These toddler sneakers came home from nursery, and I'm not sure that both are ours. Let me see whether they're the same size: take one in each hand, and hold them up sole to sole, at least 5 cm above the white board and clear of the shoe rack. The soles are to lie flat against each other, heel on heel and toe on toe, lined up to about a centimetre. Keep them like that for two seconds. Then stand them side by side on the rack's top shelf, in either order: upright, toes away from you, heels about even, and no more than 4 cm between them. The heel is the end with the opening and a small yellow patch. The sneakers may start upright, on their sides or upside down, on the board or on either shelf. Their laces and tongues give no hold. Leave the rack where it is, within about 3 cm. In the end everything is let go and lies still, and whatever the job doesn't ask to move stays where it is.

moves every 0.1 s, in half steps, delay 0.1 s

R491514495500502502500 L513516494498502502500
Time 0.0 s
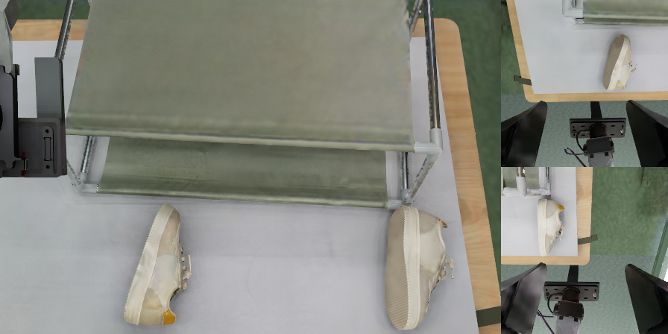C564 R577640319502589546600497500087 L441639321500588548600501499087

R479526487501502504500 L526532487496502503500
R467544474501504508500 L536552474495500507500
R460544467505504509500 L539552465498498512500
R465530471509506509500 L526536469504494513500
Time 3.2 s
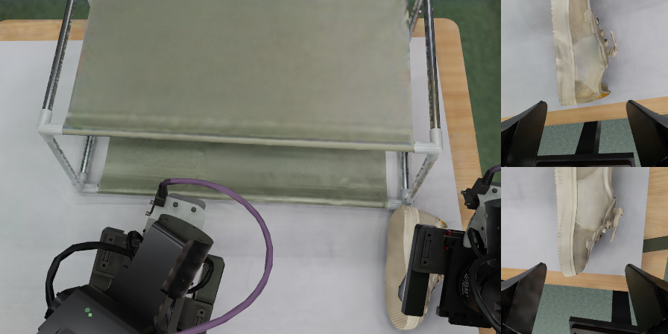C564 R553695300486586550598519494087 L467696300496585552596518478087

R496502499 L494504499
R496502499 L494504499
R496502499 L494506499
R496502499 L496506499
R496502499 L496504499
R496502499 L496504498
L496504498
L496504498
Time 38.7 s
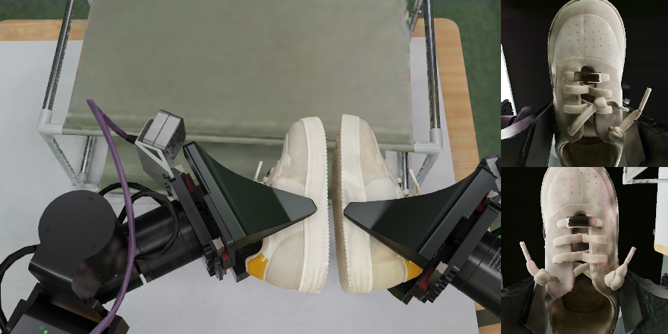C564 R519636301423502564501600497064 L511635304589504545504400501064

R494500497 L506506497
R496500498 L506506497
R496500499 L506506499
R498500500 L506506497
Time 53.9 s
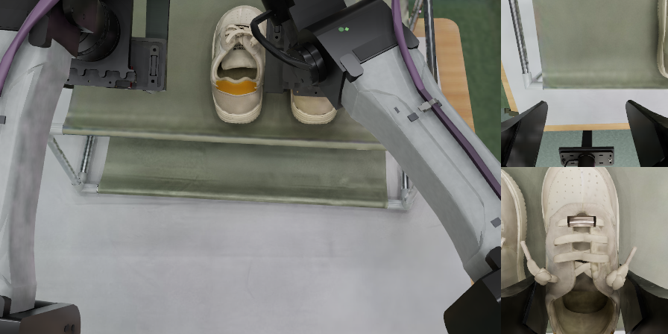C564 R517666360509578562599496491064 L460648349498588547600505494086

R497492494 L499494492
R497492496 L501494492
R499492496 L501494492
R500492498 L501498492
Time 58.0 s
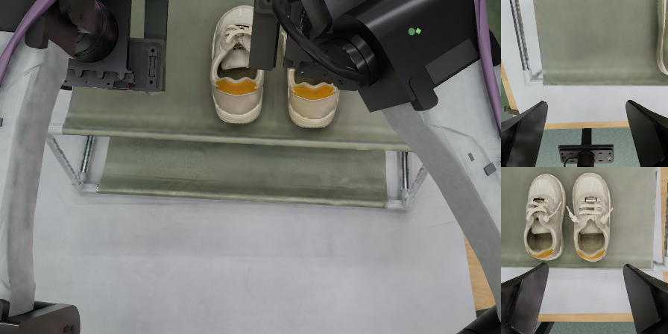C564 R515633346502572570599506492083 L460647348498588547600505494086

R501558494478502485500
R498550498483500488500
R496546499485500488500
R496542499485500490500
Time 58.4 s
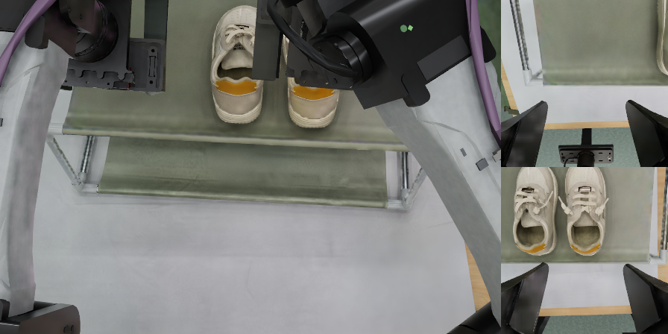C564 R516636345503574567600503491083 L460647348498588547600505494086

R498542500485500490500
R496542499487500490500
R496540501487500490500
R496540501487500490500
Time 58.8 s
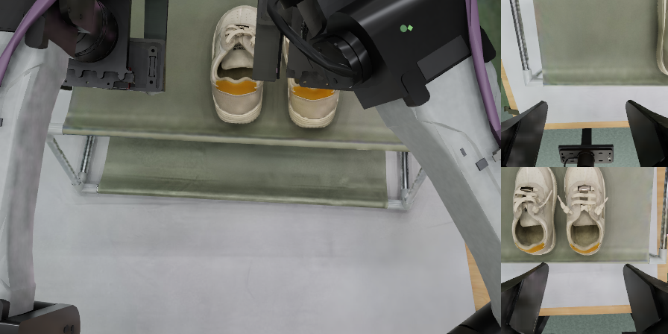C564 R516636345504574567600503491083 L460647348498588547600505494086

R496540501487500490500
R496540501487500490500
R496540501487500490500
R496536501489500491500
R498524500493500493500
R500508498
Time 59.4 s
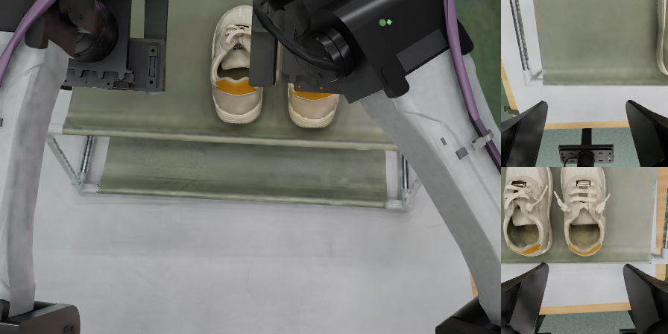C564 R515641346506577563600499491083 L460647348498588547600505494086

hold
hold
hold
hold
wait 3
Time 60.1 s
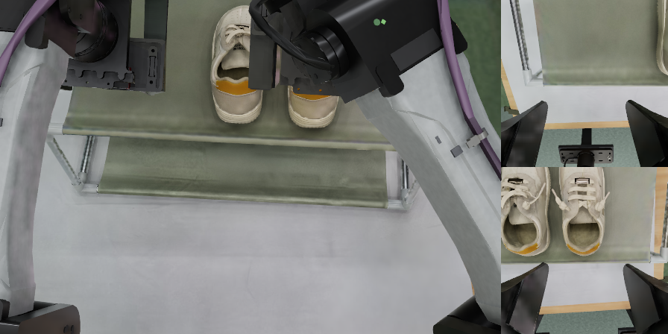C564 R516641345507578563600498491083 L460647348498588547600505494086

hold
hold
hold
hold
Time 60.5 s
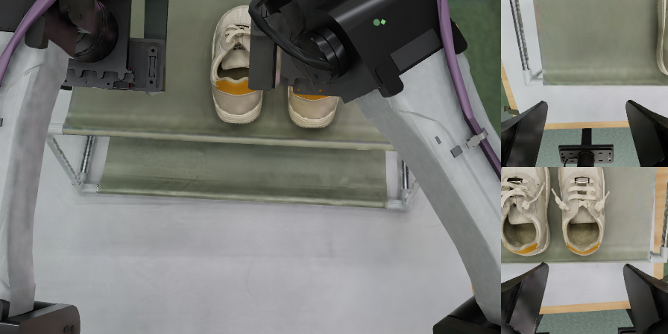C564 R516641345507578563600498491083 L460647348498588547600505494086

hold
hold
hold
hold
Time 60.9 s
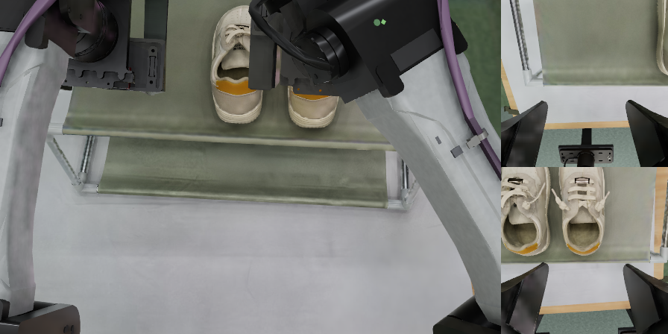C564 R516641345507577563600498491083 L460647348498588547600505494086

done
